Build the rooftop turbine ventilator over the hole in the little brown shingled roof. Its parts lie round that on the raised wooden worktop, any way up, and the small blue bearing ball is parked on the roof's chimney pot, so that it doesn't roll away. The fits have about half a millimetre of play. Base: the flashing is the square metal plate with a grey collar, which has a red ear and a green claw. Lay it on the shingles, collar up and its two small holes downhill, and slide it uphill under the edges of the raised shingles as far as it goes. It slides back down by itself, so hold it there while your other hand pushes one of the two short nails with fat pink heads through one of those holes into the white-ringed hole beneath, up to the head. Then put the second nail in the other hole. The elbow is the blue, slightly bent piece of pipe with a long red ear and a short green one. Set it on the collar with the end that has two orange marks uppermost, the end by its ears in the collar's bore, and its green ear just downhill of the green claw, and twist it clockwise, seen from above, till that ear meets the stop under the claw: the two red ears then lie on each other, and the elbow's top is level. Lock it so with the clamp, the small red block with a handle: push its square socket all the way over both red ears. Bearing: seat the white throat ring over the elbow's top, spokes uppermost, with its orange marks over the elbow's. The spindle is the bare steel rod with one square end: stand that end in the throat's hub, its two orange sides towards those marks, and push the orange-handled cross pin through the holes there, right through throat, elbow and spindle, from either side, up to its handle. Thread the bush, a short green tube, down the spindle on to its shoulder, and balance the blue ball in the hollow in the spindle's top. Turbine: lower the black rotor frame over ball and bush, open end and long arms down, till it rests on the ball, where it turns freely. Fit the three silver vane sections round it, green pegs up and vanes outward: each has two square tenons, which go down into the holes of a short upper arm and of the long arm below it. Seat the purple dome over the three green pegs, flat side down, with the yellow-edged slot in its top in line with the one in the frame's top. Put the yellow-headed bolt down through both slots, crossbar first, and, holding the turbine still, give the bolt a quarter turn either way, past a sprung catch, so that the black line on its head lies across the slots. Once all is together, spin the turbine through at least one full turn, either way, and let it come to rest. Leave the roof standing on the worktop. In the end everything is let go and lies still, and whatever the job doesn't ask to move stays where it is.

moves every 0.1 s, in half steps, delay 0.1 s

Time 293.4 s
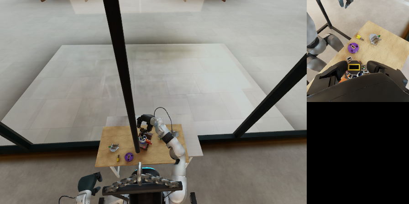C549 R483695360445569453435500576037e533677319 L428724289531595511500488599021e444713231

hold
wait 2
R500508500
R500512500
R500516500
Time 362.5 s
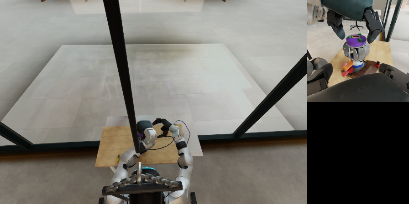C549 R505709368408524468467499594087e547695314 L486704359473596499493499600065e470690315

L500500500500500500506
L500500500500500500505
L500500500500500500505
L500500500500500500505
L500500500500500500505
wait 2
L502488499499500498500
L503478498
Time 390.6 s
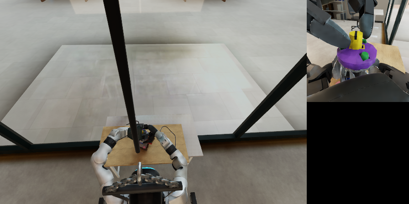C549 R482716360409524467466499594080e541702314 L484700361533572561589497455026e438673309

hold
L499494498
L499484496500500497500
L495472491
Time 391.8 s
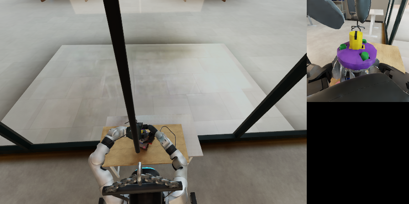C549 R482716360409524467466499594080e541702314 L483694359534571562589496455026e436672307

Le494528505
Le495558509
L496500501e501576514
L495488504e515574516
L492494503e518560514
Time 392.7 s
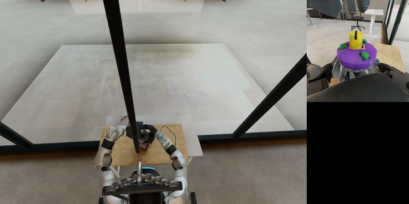C549 R482716360409524467466499594080e541702314 L483692359535569563589497455026e438683310

L496512498
hold
hold
hold
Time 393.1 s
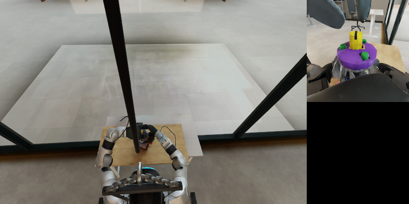C549 R482716360409524467466499594080e541702314 L483694359533571562590497456026e438686310

hold
hold
R500498500500500500518 L497488492495498494500
R500498500500500500518 L492476483490494487500
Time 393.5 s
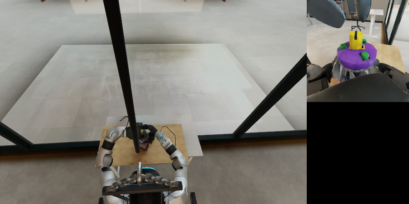C549 R482716360409524467466499594080e541702314 L482694359532571562590497457026e437687309

R500500500500500500512 L481488479479482473500
R500502500500502500508 L472506481473472466500
R500500500500502500507 L455522485469462464500
R500502500499500498506 L441520490471456467500
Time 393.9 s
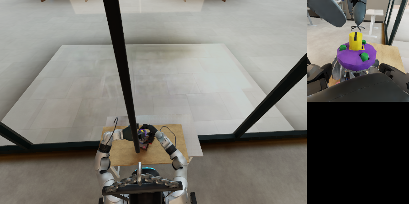C549 R482715360409524467466498594087e541702314 L476697356534576556594477475027e432693305

R514502504499500498505 L424526488472452474500
R525498509499500498505 L412530486473448478500
R536492513 L404538479472448484500
R544488516 L400536474473450488500
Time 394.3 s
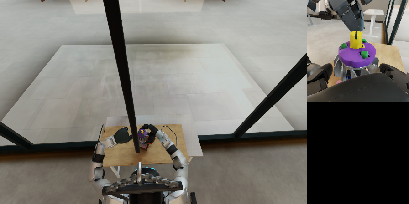C549 R485715360409524466465499594088e542701314 L460706353525583549593465511027e425700294

R541464510506498501500 L409532472478456495500
R535442503510494500500 L420528474480462498500
R552426497519494498500 L444524478486472498500
R573420498522500495500 L456522484489478499500
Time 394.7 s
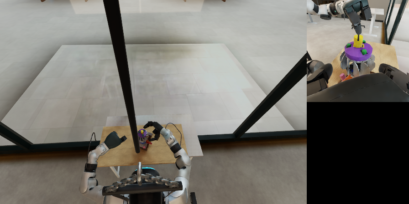C549 R492709362410527467464496593088e546698313 L447713348516589542588468536027e420703284

R590432498521510494500 L496504482502492483496
R597444500516518495500 L529488482512502470500
R591464499509522495500 L566490481521508450490
R580480498505522496500 L582504481524506437491
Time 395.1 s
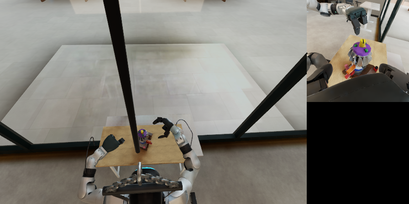C549 R508698363409535477471486595088e556693309 L448715345524587543582458540026e421706279

R564496497502520499500 L596520485525498432486
R553504499502518499500 L598526491525492435489
R527504499500510500500 L610518494524486437490
R514500502 L619514492524484440494
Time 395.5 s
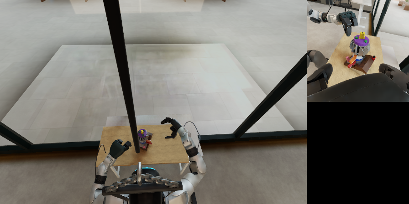C549 R519698362408537487481485597088e562692304 L467719343559558557549419532010e434722274

R507498502 L616494495526484449492
R507498502 L610482497525486457495
R507498502 L583478508520490471500
R507500502 L559482520514492482500
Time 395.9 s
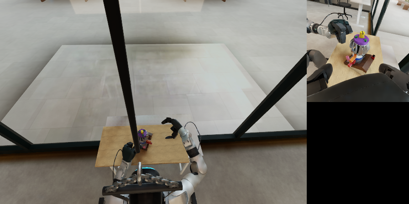C549 R519698362408537488481485597088e562692304 L485716344565529570518404522000e449731273

R506500501 L531492514508498494500
R506500501 L521500501
L515502493
L517500492
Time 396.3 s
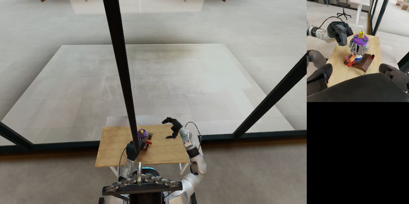C549 R520697362408537488482485597088e563692304 L487715347564525573515403520000e454731276

L517500492
L515500490
L512500493
L506498495
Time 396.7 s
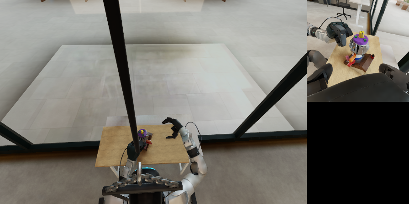C549 R520698362408537488482485597088e563692304 L489716346565525572516403519000e454731276

L503500498
hold
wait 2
L477500516
L455502533
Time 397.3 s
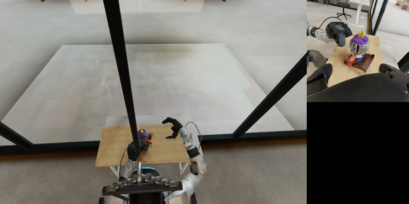C549 R520698362408537488482485597088e563692304 L489715346565525572516403519000e453731276

L430500537
L421502532
L426498538
L436494551
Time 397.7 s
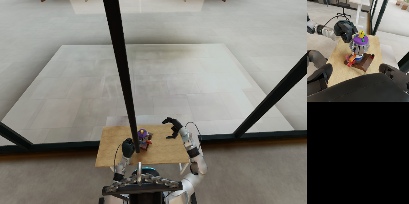C549 R520698362408537488482485597088e563692304 L479716351565526572518403519000e448728281

L442496562
L440500563496496495500
L454502519496496495500
L466500476
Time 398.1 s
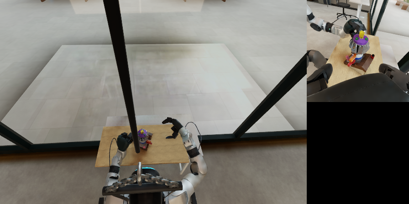C549 R520698362408537488482485597088e563692304 L469717361565527571517404520000e444725287

L495490445
L514480440
L535478444506500498500
L546484451
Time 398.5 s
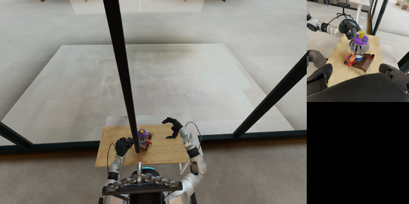C549 R520698362408537488482485597088e563692304 L471717350565526571514403521000e444728279

L563486463
L567492472
L574494490
L577496503
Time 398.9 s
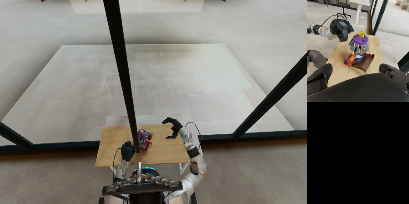C549 R520698362408537488482485597088e563692304 L483716345566524571514403520000e450730275

L527500524
L477506539
L436506538
L421502532
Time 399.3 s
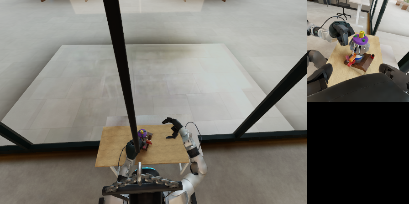C549 R520698362408537488482485597088e563692304 L484716350565526571518403519000e451730279

L426498538
L436496551
L442496562
L441498564
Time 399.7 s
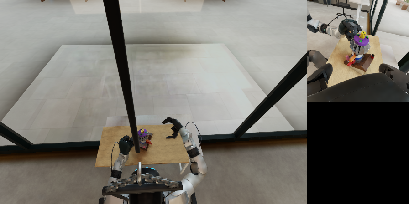C549 R520698362408537488482485597088e563692304 L473716357565526571518403519000e445726284

L454498519
L465502475
L494492444
L516480439
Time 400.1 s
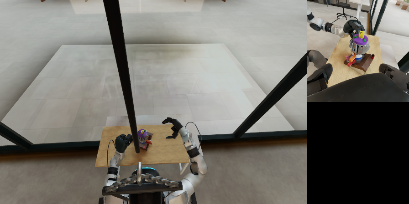C549 R520698362408537488482485597088e563692304 L468718356566528570517404522000e443726284

L535478444506498498500
L546484451
L557486465
L553490476
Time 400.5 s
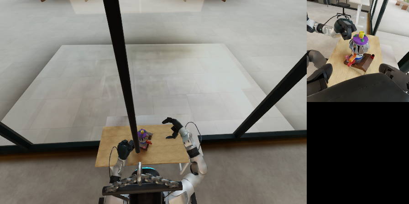C549 R520698362408537489482485597088e563692304 L475716347566525571514403521000e446729276

L547494486
L527498492
L523500500
L522502503
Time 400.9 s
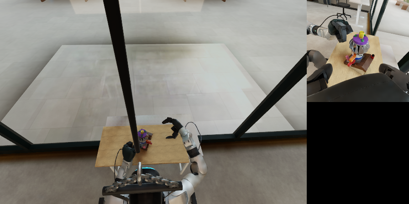C549 R520698362408537488482485597088e563692304 L482715345565524572515403519000e451731274

L524500504
L519502505
L517502505
L517502505
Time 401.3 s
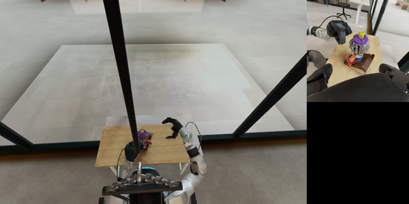C549 R520698362408537489482485597088e563692304 L486715345565524572515403519000e453731274

L517500505
L517500505
L511500504
L507502502
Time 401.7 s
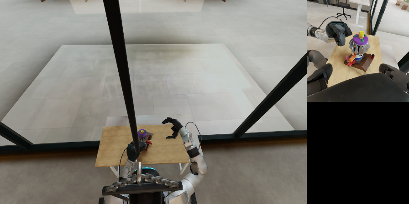C549 R520698362408537489482485597088e563692304 L489715345565524572515403519000e454731275

hold
hold
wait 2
L478500517
L455500536
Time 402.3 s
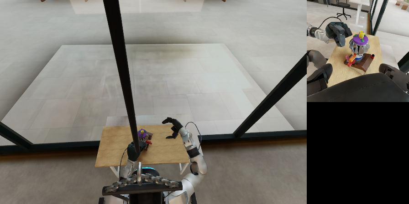C549 R520698362408537489482485597088e563692304 L489716346565525572517403519000e453731276

L432498536
L421500529
L425498537
L437494550
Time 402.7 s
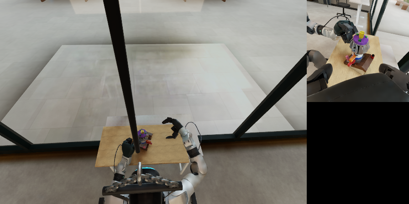C549 R520698362408537489482485597088e563692304 L477716352565526571518404519000e448728282

L442498559
L442502562
L454502519
L466502473
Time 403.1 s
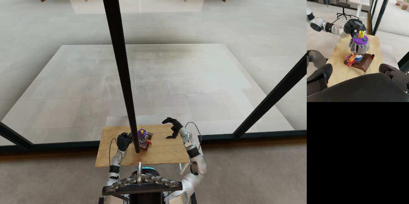C549 R520698362408537489482485597088e563692304 L470716361565526571518404520000e444724288

L492494442
L514482438
L535478444506498498500
L546482448
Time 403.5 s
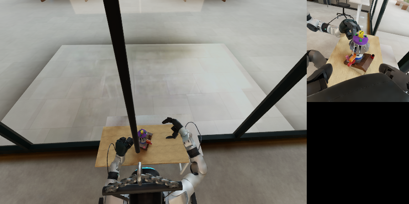C549 R520698362408537489482485597088e563692304 L471717350566526571515403521000e445728279

L561488462
L568492469
L573494488
L575496502
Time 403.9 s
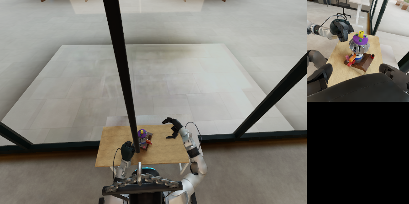C549 R520698362408537489482485597088e563692304 L481716345566524571514403520000e450731275

L526500523
L477504536
L437506537
L424500530
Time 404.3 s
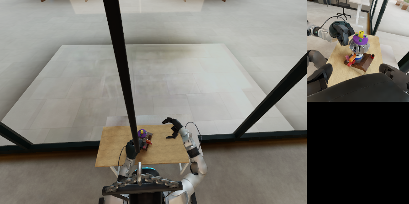C549 R520698362408537489482485597088e563692304 L485716349565526571518403519000e452730278

L426500538
L433496551
L442496559
L440500560
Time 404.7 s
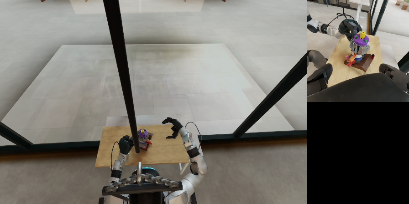C549 R520698362408537489482485597088e563692304 L473716358565526571518403519000e445727284

L455502518
L465500475
L492492442
L514480438
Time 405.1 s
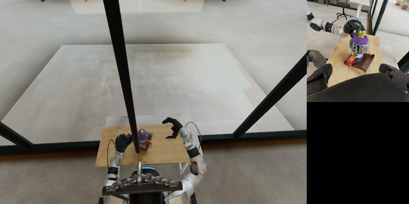C549 R520698362408537489482485597088e563692304 L468718356565528570517404522000e444726284

L536480443506498498500
L546482448
L557486462
L551490475
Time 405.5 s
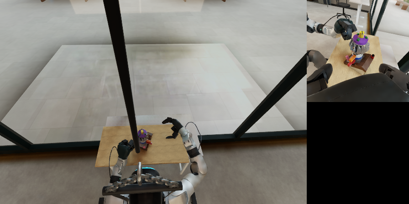C549 R520698362408537489482485597088e563692304 L475716347566525571514403521000e446729276

L546494484
L527500489
L523500497
L521500501
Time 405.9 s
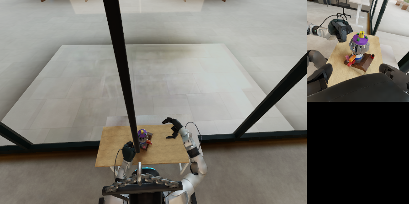C549 R520698362408537489482485597088e563692304 L482716345565525572515403520000e451731274

L524500504
L518500504
L517502505
L515502503
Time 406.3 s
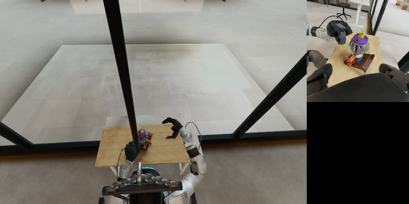C549 R520698362408537489482485597088e563692304 L486715345565525572515403519000e454731274

L518502504
L515502503
L510500503
L503500500
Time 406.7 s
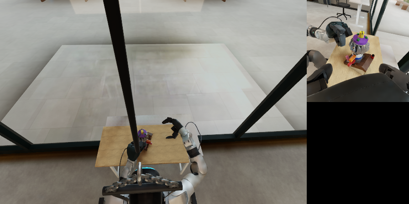C549 R520698362408537489482485597088e563692304 L489716346565525572516403520000e455731275

hold
hold
L478484479498504497515
L455470456495508491515
L419460472491514489529
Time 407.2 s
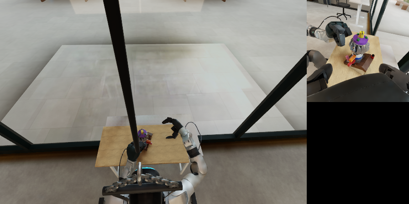C549 R520698362408537489482485597088e563692304 L486715343566527570516404522003e452731274

L398460500488518492525
L387472551487508490535
L388486584485498484529
L398494594487488480529
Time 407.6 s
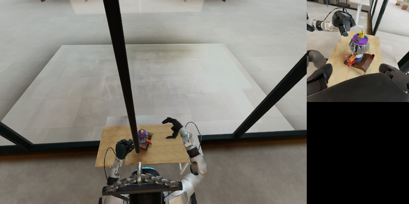C549 R520698362408537489482485597088e563692304 L470709349572529564514405527030e442727277

L403500584487484480522
L425504560491484482516
L438506544493486485511
L462502523497490490508
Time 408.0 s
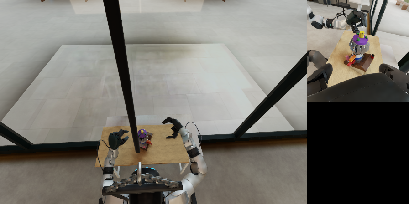C549 R520698362408537489482485597088e563692304 L458711361569527567503406535044e439723287

L476496511501494494507
L484490502503496498506
L488490502503498498506
L490488500503498498505
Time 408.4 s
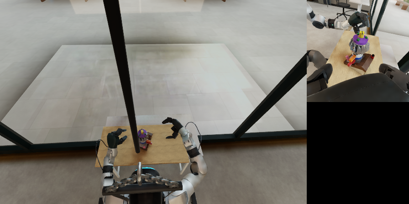C549 R520698362408537489482485597089e563692304 L456712362568527568501407536046e439722288

L490488500503498498505
L491490502503498498505
L496494501502500499505
L497496500502500499505
